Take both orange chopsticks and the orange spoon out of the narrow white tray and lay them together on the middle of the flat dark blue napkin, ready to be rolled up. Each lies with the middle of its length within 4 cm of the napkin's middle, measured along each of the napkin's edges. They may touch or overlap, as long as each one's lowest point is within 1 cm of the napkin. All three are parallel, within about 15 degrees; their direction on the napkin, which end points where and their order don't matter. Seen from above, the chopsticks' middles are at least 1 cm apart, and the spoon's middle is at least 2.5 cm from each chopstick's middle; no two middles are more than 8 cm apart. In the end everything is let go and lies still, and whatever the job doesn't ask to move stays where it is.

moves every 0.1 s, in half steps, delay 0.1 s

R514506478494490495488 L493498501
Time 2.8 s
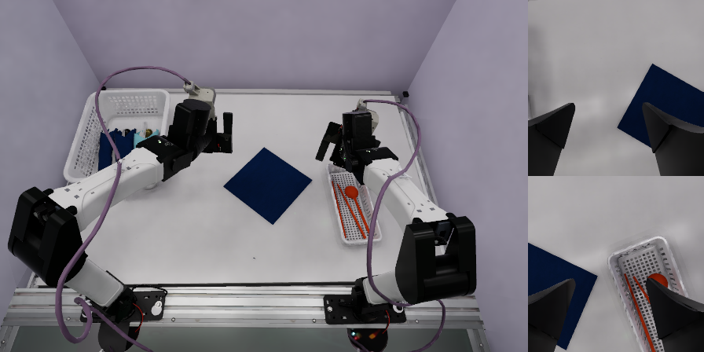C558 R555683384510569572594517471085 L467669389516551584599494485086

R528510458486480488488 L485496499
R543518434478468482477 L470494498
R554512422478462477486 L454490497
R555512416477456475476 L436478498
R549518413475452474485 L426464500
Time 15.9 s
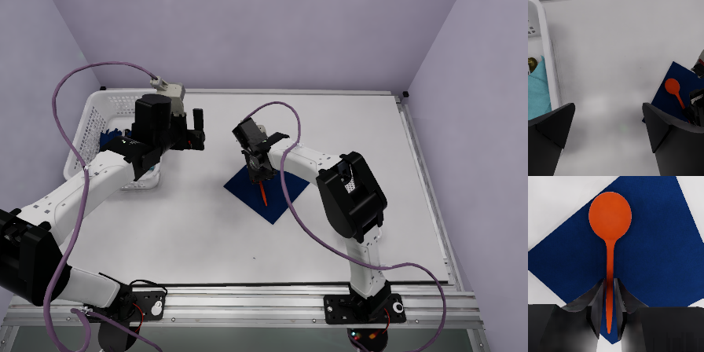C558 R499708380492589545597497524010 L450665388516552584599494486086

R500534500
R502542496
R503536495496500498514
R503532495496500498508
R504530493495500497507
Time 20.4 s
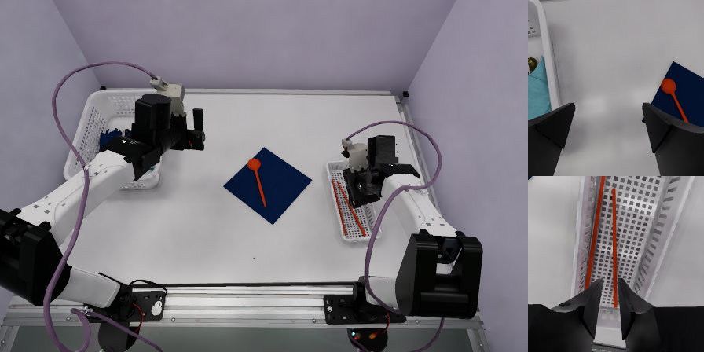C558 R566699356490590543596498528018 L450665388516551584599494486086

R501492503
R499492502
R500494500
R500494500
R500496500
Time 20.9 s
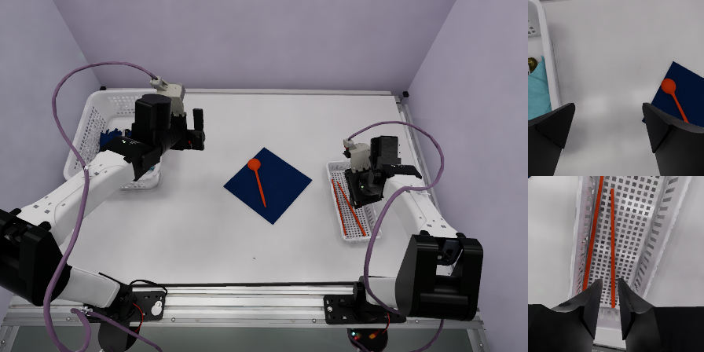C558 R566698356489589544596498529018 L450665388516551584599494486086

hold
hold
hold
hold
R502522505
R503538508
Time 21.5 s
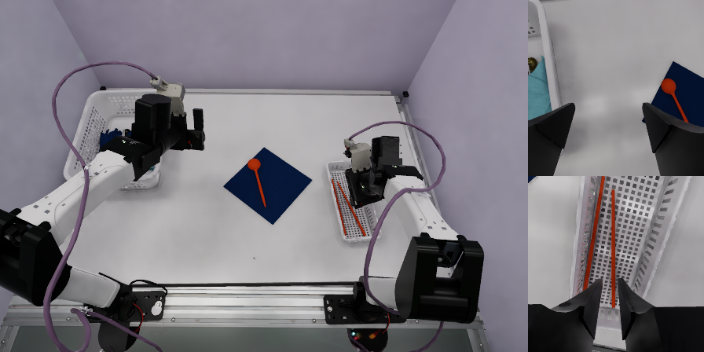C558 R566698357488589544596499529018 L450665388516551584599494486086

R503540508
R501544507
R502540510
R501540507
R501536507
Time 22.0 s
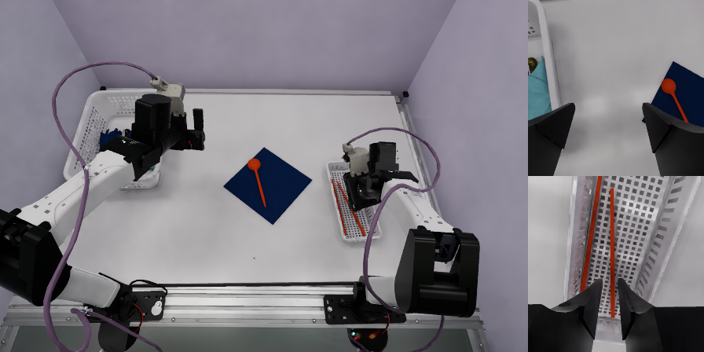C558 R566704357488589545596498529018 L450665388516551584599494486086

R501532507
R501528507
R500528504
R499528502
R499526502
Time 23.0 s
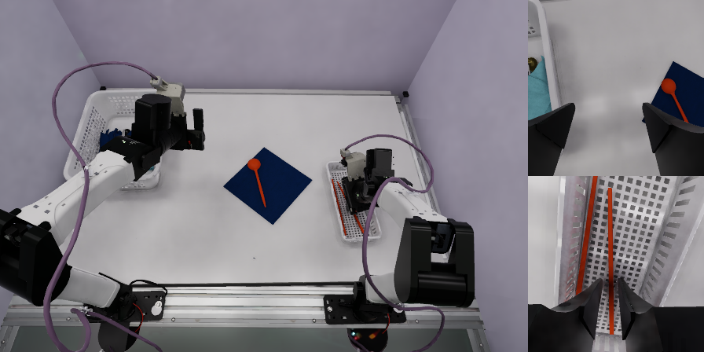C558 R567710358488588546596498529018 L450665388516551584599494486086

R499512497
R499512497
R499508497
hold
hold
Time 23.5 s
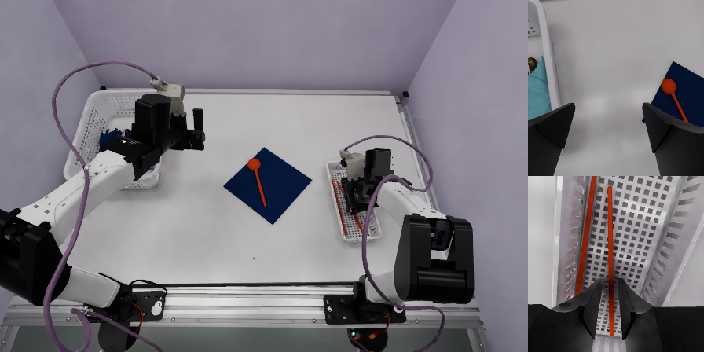C558 R567711358488589545596498529018 L450665388516551584599494486086

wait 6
R501502498498500499482
R501502498498500499482
R500502496497500501489
R498502495
R498502495
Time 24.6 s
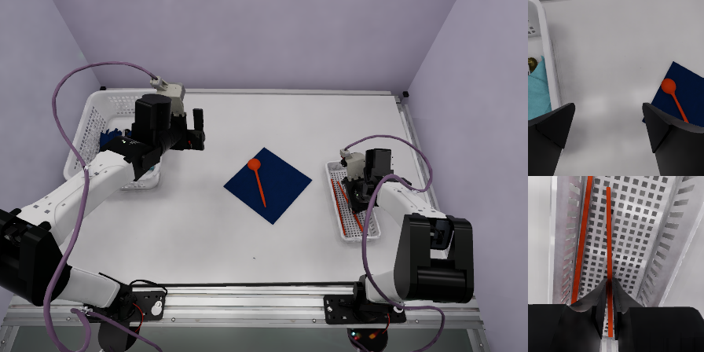C558 R567711358489588546596498529005 L450665388516551584599494486086

R498502495
R495492504
R493480514
R493444523
R493406532
R470376536
R450362535
R427392523
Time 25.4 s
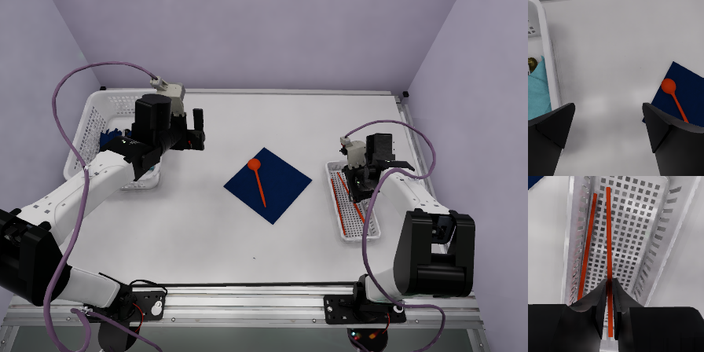C558 R565701363488589544595499530005 L450665388516551584599494486086

R422420516500508500496
R422442516498512499496
R423458523498514499496
R423466532501514498496
R422468539505514498496
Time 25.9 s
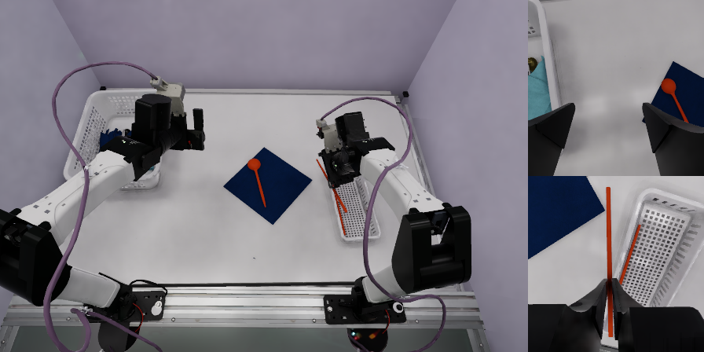C558 R547691367486590541595500533005 L450665388516551584599494486086

R449466530507514499496
R449468534509514500496
R442470538509514500496
R425472545510512498496
R439474536509510500496
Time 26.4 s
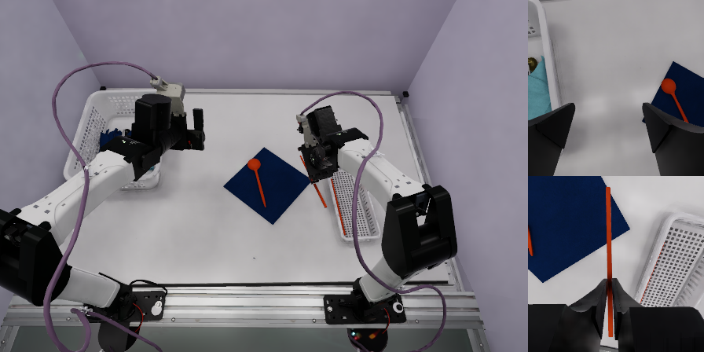C558 R535692371488591540596499530005 L450665388516551584599494486086

R442480535511510501496
R444482539511512501496
R427484550513512500496
R438480542513508502496
R440492539514508503496
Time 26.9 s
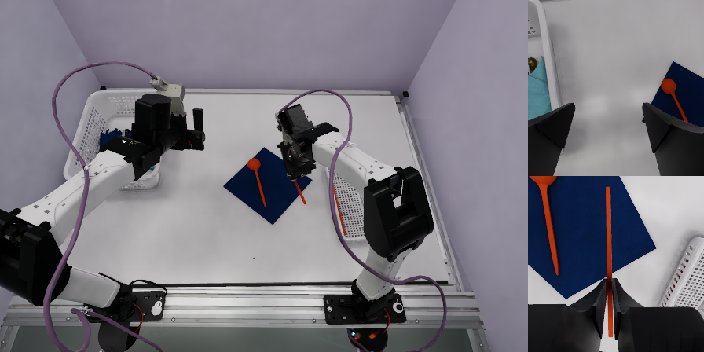C558 R522696374490592539596498529005 L450665388516551584599494486086

R448496541514510503496
R445498550516512504496
R443498550516510504496
R455498540516508504496
R472492537518508505496
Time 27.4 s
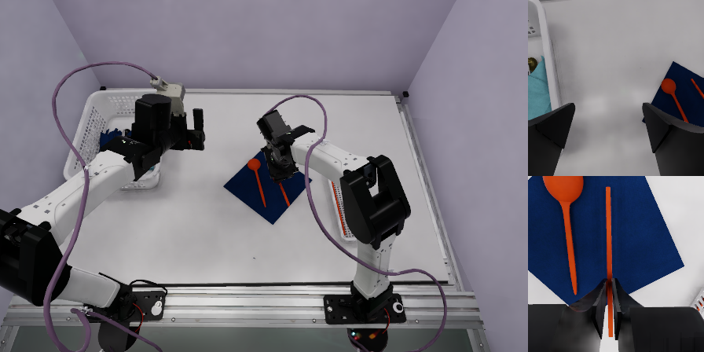C558 R513703376492592537596498527005 L450665388516551584599494486086

R483488538518508505496
R487488534518506505496
R489494526514506503496
R492500520511504501496
R494502517509504500496
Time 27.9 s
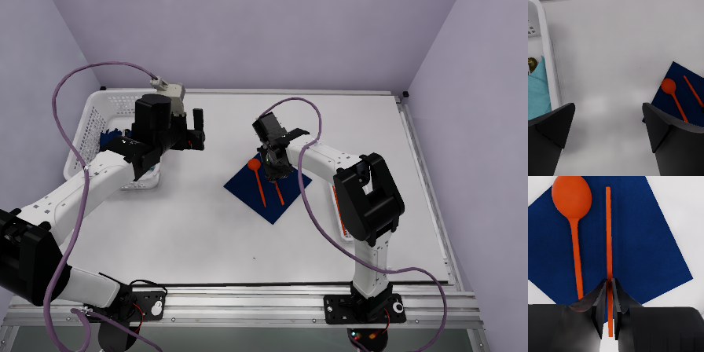C558 R510706379491591541597498526005 L450665388516551584599494486086

R494504515509504500496
R494500515509504500496
R494494515509504500496
R494488515509504500496
R497484514509504500496
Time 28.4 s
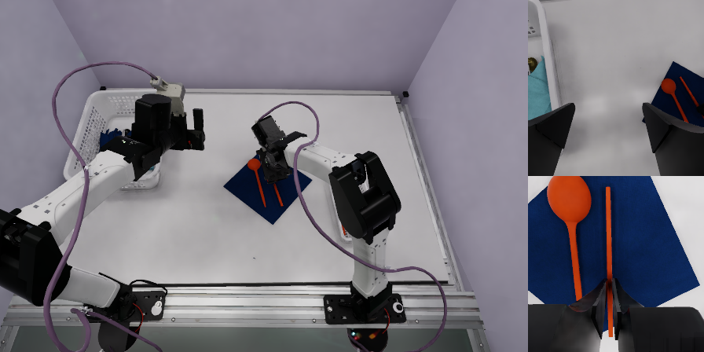C558 R509709380491591541597498526005 L450665388516551584599494486086

R497482514509504500496
R497482514509504500496
R498482513509504500496
R496482512508504502496
R497484510508502502496
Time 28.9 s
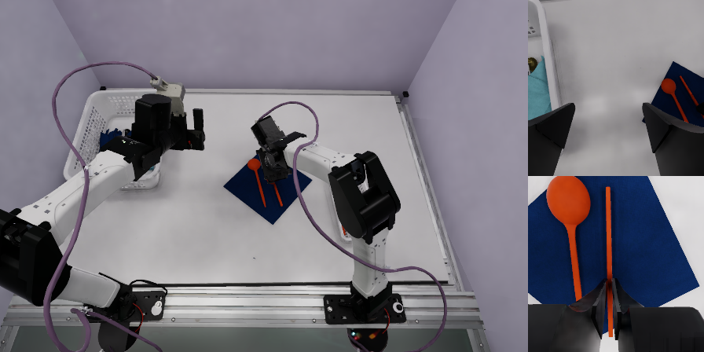C558 R509709380491590542597498525005 L450665388516551584599494486086

R496484507505502503496
R497486505
R498486504
R499486502
R499488502
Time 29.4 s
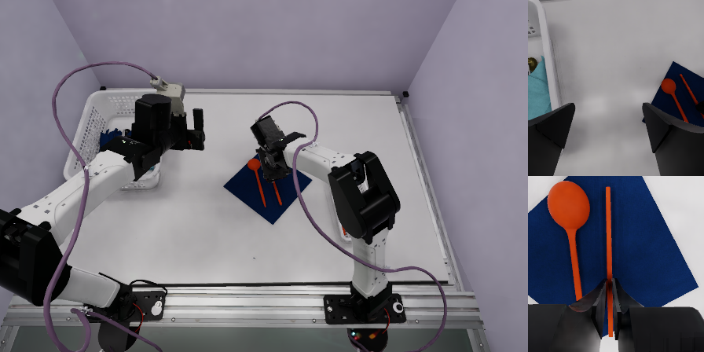C558 R509709381492590544597497523005 L450665388516551584599494486086

R499488502
R499488502
R499490502
R499494502
hold
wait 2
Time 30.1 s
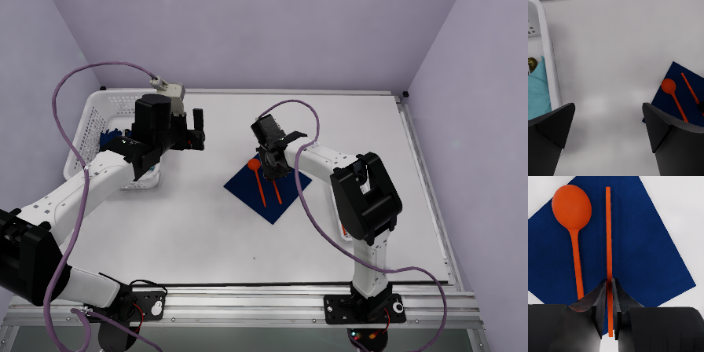C558 R509707381491589545597498523005 L450665388516551584599494486086

R500516500
R500530500
R498538499
R500544496
R503542495496500498514
R503538495495500497509
R504536493495500497508
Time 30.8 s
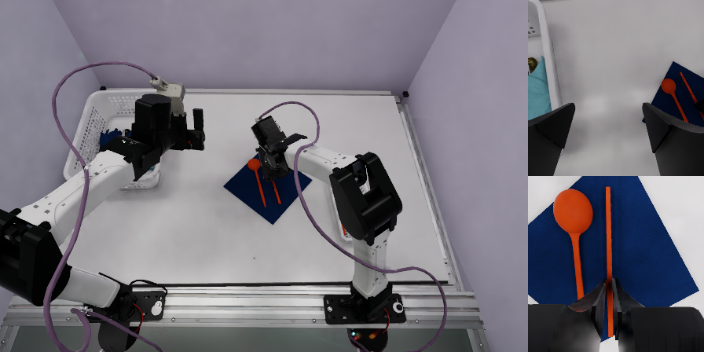C558 R508708382490588547597499523010 L450665388516551584599494486086

R505536491493500496500
R505536491494500495500
R505536489494500495500
R505524491494500495500
R504508493493500496500
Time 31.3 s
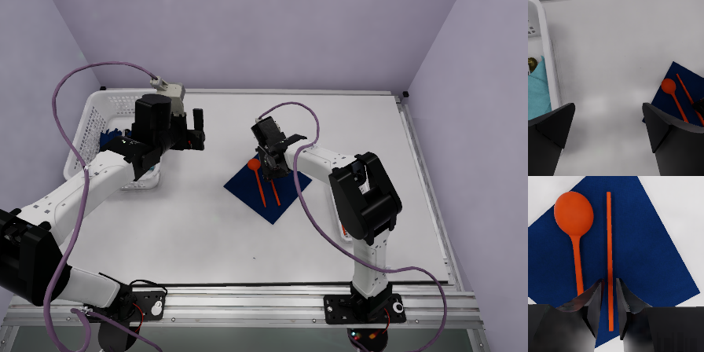C558 R508709382490588547597499523014 L450665388516551584599494486086

R501466498
R500428500
R527398500498504504500
R554380496501506507500
R582394484500508509500
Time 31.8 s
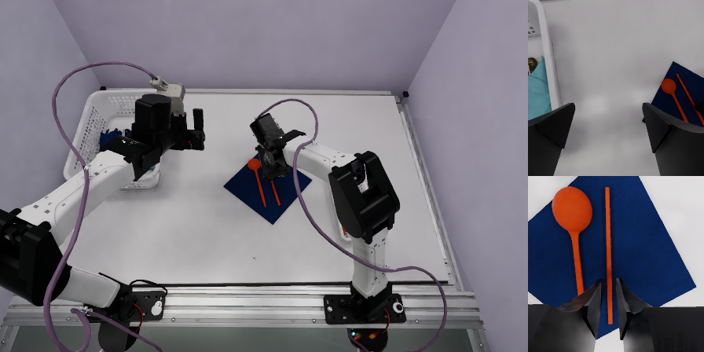C558 R509706382492590544597498523014 L450665388516551584599494486086

R599408483501510512500
R602436476499506511500
R571470471495500506500
R566484471495498506500
R567486474496498507500
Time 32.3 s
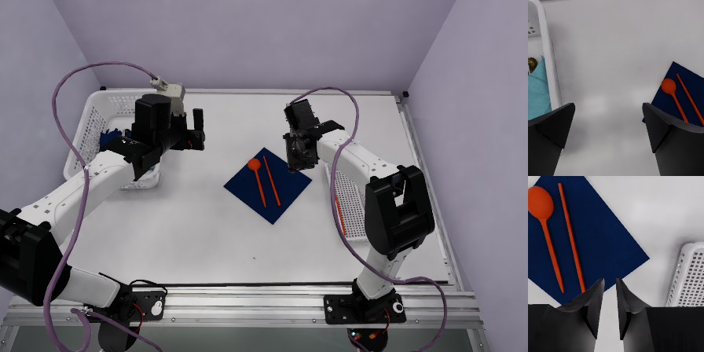C558 R526694381491589545599503514014 L450665388516551584599494486086

R584482471498500508500
R569472484503500508500
R565474486504500509500
R562484485504498509500
R569494479502498510500
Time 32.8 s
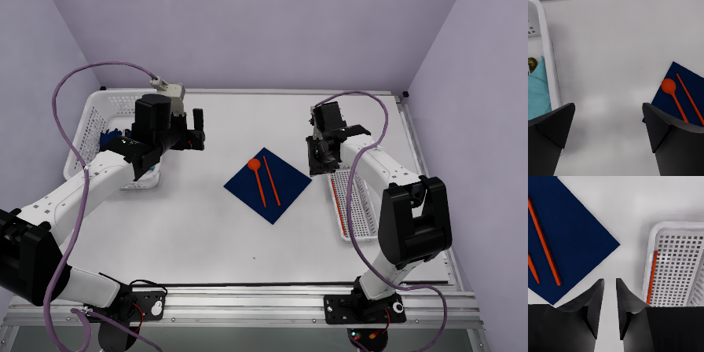C558 R540694377490590543599507510014 L450665388516551584599494486086

R563490487504498509500
R547488495507496508500
R530492498507494508500
R526496498508494506500
R524496497508496506500
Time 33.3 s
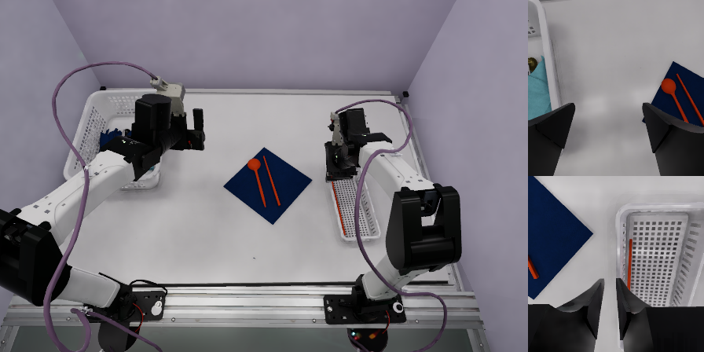C558 R551697374488590542599510506014 L450665388516551584599494486086

R521492499508496506500
R515488501508496506500
R514486503509496505500
R515488501509496505500
R516488499507496504500
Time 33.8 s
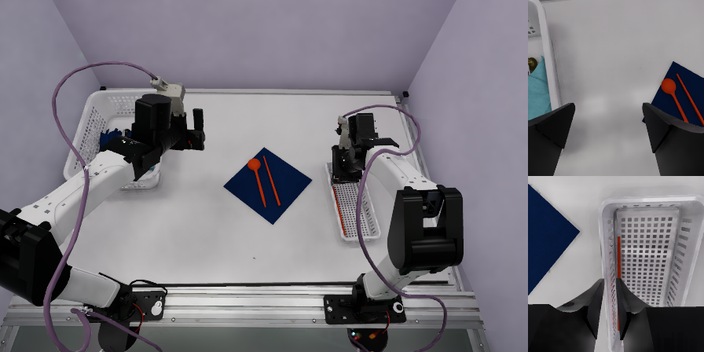C558 R555699373487590542599512505014 L450665388516551584599494486086

R513486502507496504500
R507482504507496504500
R501482503507494504500
R499482502507494504500
R501482503507496504500
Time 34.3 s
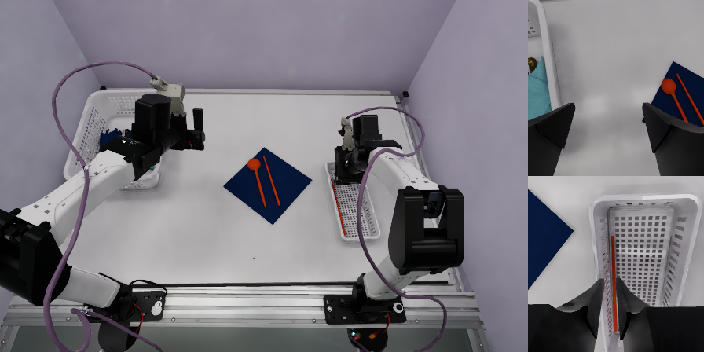C558 R557700373487590542599512505014 L450665388516551584599494486086

R502482501507496504500
R502484501505496503500
R499488502
R497494501
hold
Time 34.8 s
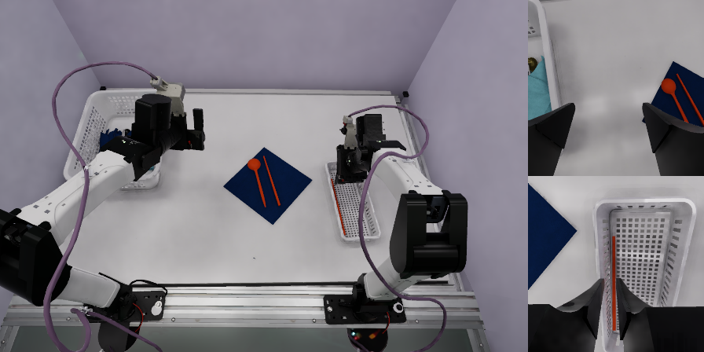C558 R557698373485588544599514507014 L450665388516551584599494486086

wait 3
R500522496
R498538490
R499542488
R496546491
R495538502
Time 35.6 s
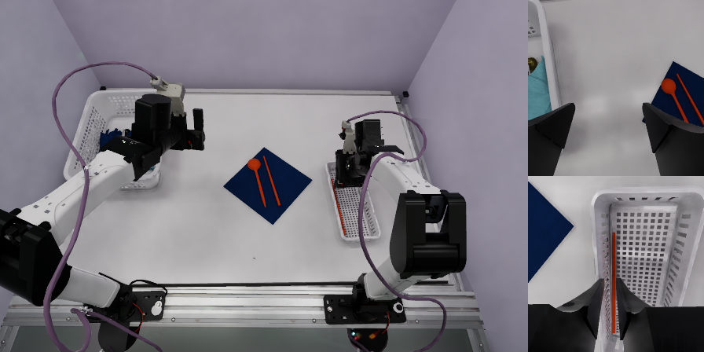C558 R557702371484589543599514507014 L450665388516551584599494486086

R493538505
R492540503
R493540501
R495534502
R494532499
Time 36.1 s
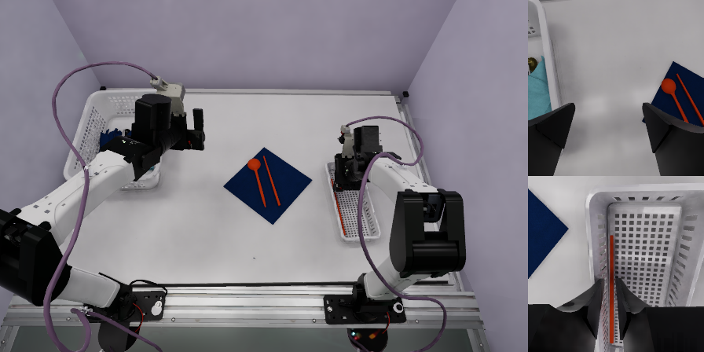C558 R557706371484588545599514508014 L450665388516551584599494486086

R494532499
R495538497
R496538495
R496534495
R495526497
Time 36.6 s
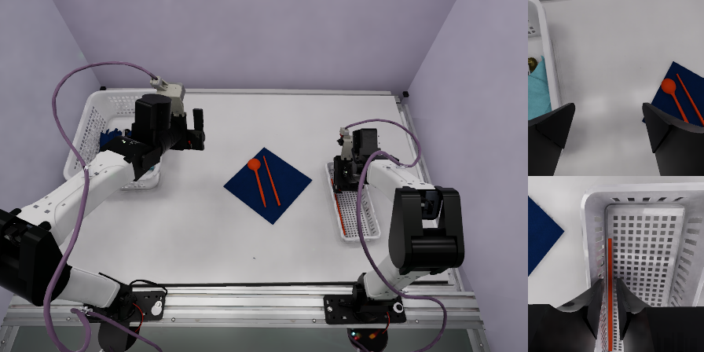C558 R557708372484588546599514508014 L450665388516551584599494486086

R495520497
R495520497
R494522495
R495520493
R496514494
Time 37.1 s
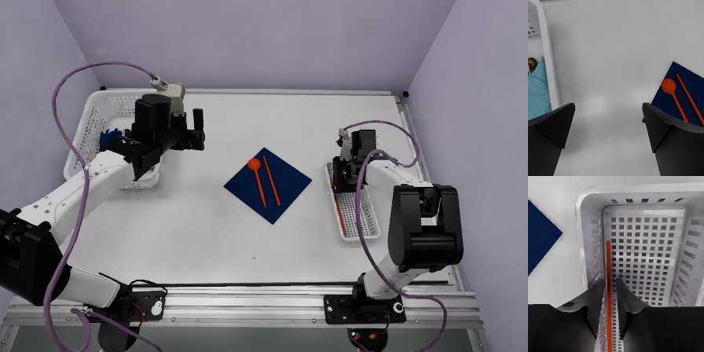C558 R557710372484588545599514508014 L450665388516551584599494486086

R499506497
R500506496
R500506496
R500510496
R500514496
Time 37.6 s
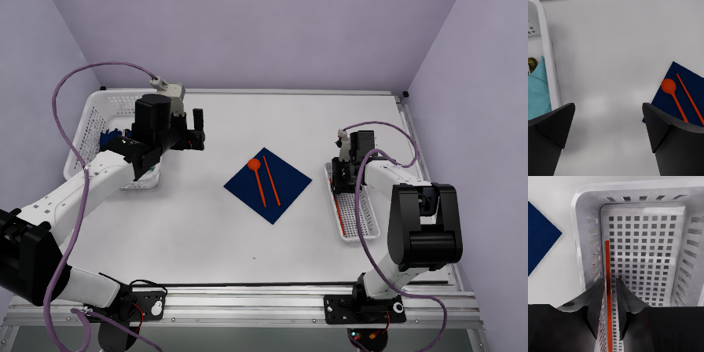C558 R557710372484588545599514507014 L450665388516551584599494486086

R500514496
R501514494
R500514491
R500514491
R500514491
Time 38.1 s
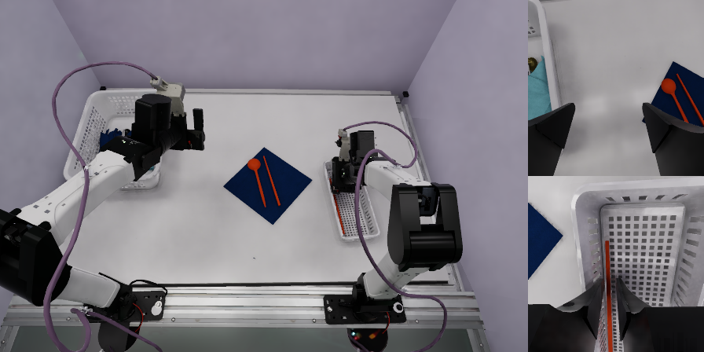C558 R556710373484587546599514507014 L450665388516551584599494486086

R500514491
R501514489
R501514489
R501514489496498500486
R501514489496498500486
R499514488496498500492
R499512488
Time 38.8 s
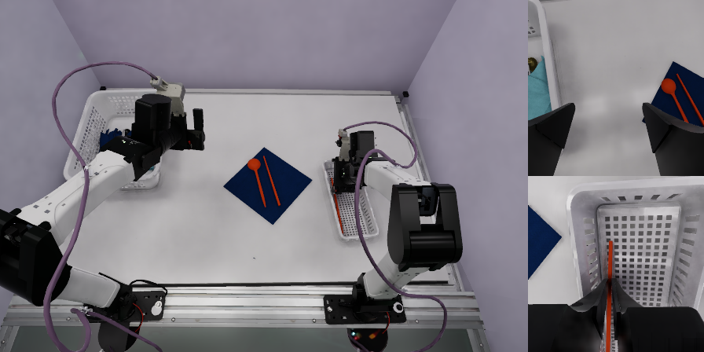C558 R557711373485587547599513507004 L450665388516551584599494486086

R499512488
R499512488496498500500
R499512488496498500497
R499512488496498500497
R499512488496498500497
R499512488494498499497
R499512488494498499497
R499512488494498499497
R499512488494498499497
R499512488496498500497
R504502497494498499497
R505490507494498499497
R508454515496498500497
R511418522
R489380526499494497497
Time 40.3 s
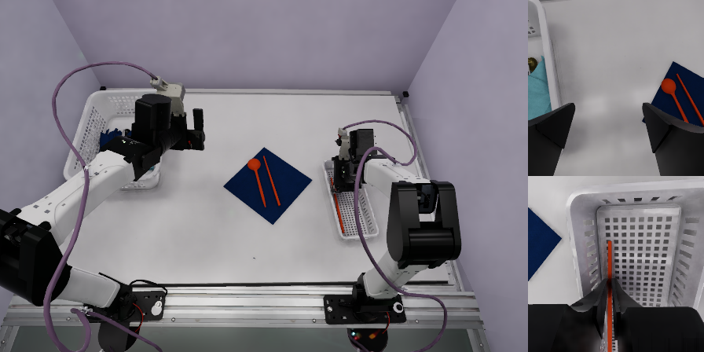C558 R557710373485588544599514506004 L450665388516551584599494486086

R468352531503492495497
R444374530504490493497
R428408522502490492497
R424440517497494492497
R451464513497500492497
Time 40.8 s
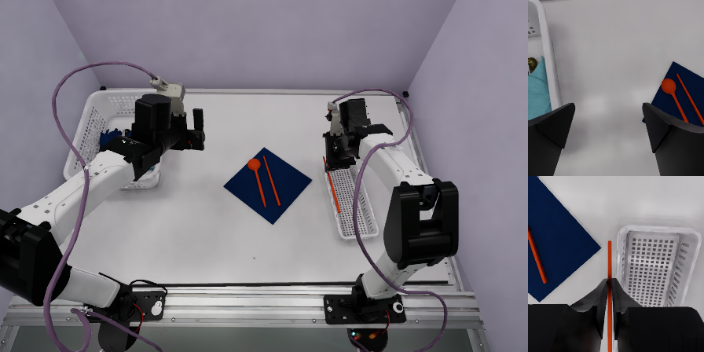C558 R547692380483588545598511514004 L450665388516551584599494486086

R451472525499502493497
R447472529504502493497
R432466541506500492497
R442466538508500493497
R441474537507500495497
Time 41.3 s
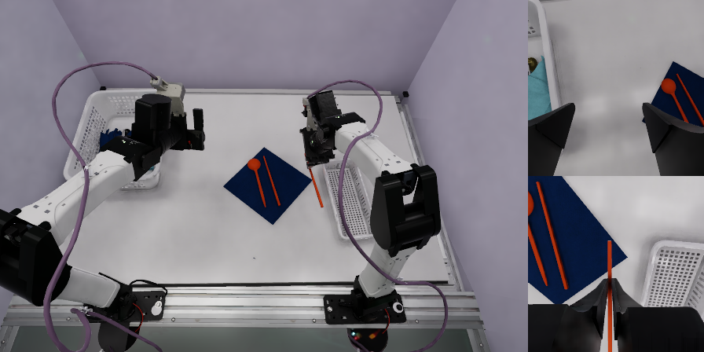C558 R533692384486590542598507518004 L450665388516551584599494486086

R445480537508502493497
R436486546508500493497
R447484538508500493497
R446494535507498495497
R453500534510500494497
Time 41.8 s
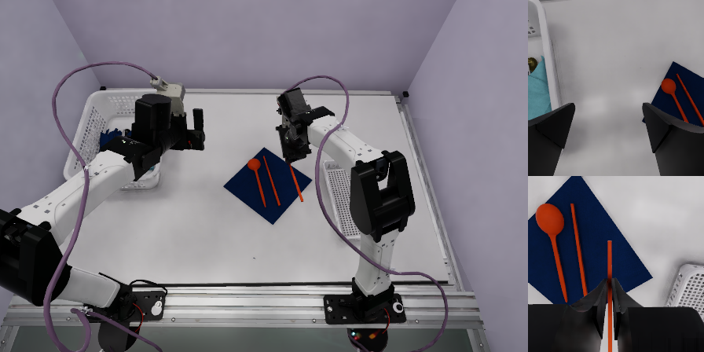C558 R520696388488590541597503522004 L450665388516551584599494486086

R452504541510500494497
R458504539512502495497
R466502536513500497497
R480496535513502500497
R489490535514504503497
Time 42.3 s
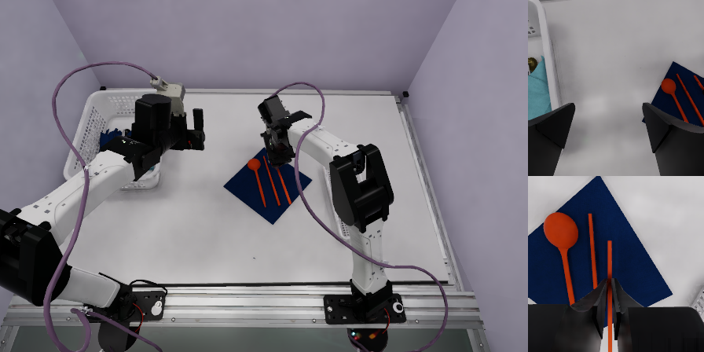C558 R512704390491592539597499525004 L450665388516551584599494486086

R492488534514504503497
R494490529513502502497
R498492526511502501497
R501498521509502500497
R501502516507502499497
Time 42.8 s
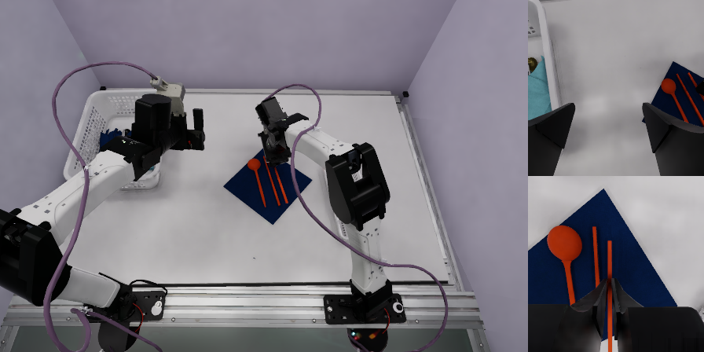C558 R510706393490590542597499524004 L450665388516551584599494486086

R502504514507502499497
R502498514507502499497
R502490514507502499497
R500484513507502499497
R500482513507502499497
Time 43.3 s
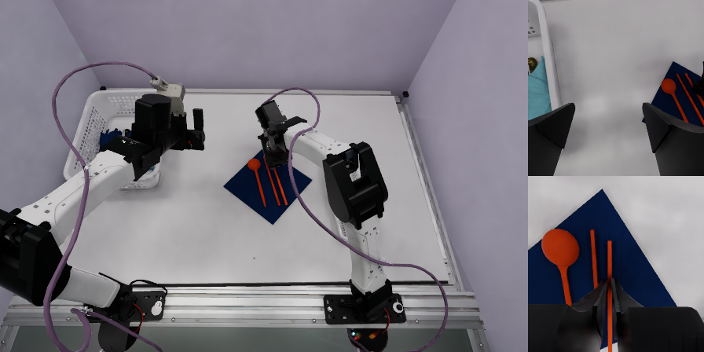C558 R510709393491590542597499524004 L450665388516551584599494486086

R500482513507502499497
R502482514507502499497
R503482513506502501497
R501482512
R499484511
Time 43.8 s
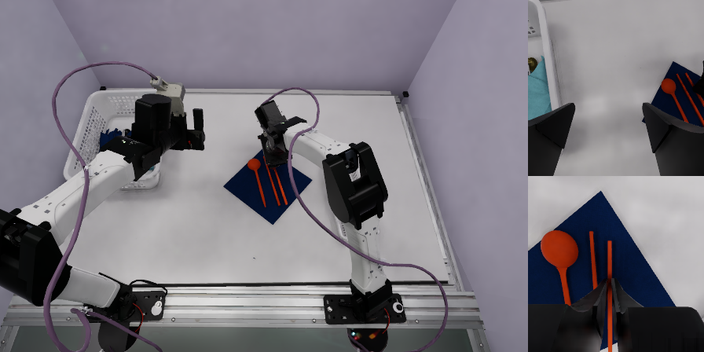C558 R510709393492590543597498524004 L450665388516551584599494486086

R498484508
R498484508
R496484507
R496486507
R497486505
R498490504
R499492502
R497492501
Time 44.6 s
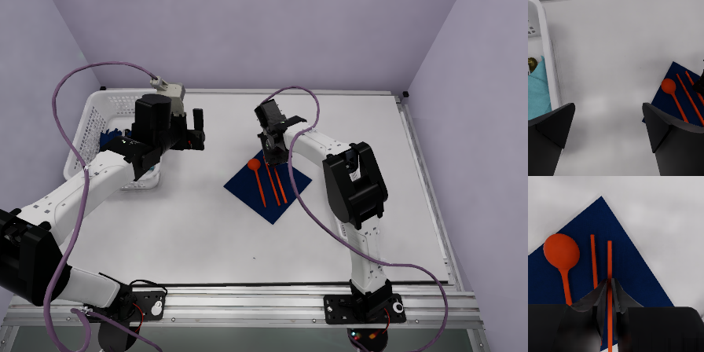C558 R510708394491589544597498524004 L450665388516551584599494486086

R497492501
R498494499
R500494500
R500494500
R500494500
R500494500
R500496500
R500496500
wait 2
R499516497
R499530497
R499538497
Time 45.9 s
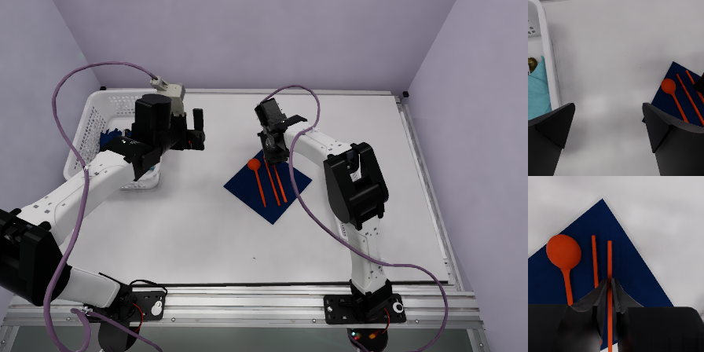C558 R510707395491589545597498524004 L450665388516551584599494486086

R503546495
R505548489495500497514
R507544486493500496509
R507542486493500496508
R507542486493500496500
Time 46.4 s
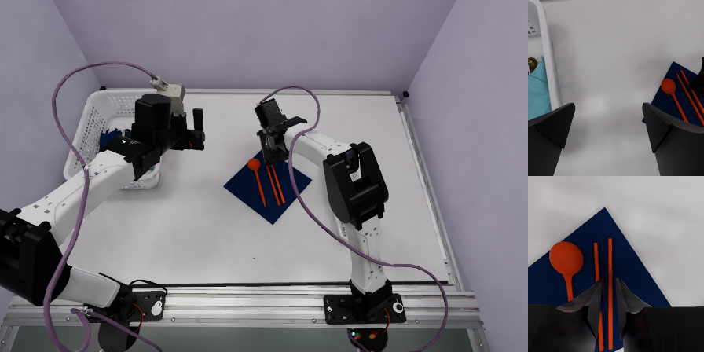C558 R509707396489587548597499524014 L450665388516551584599494486086

R510542485491500495500
R509542482491500495500
R507526486491500495500
R505508491493500496500
R501472498
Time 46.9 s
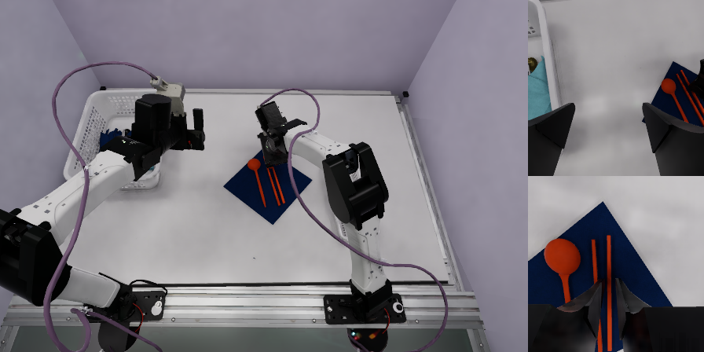C558 R509709395490588547597499524013 L450665388516551584599494486086

R500442500
R504412488496500498513
R507396472498500499513
R515406454496500498534
R517408450498500499525
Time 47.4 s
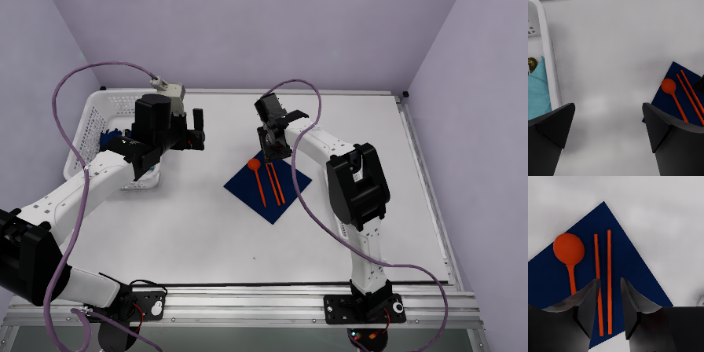C558 R510701394491589544597498524028 L450665388516551584599494486086

R508430466502500501518
R505456478
R504482484
R506494488
R504494488
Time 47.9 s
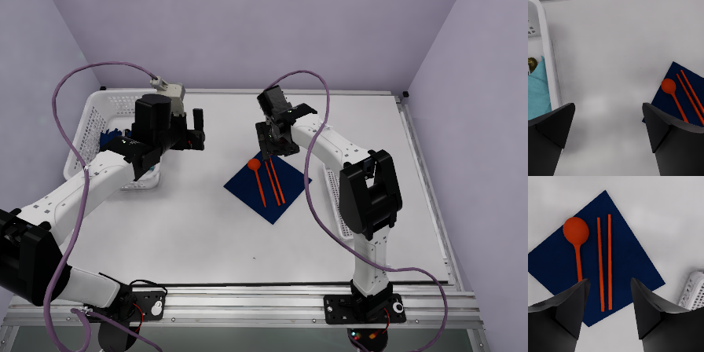C558 R511692390490588546597499523049 L450665388516551584599494486086

R504494488
R503494490
R503492495
R501492498
R502490501
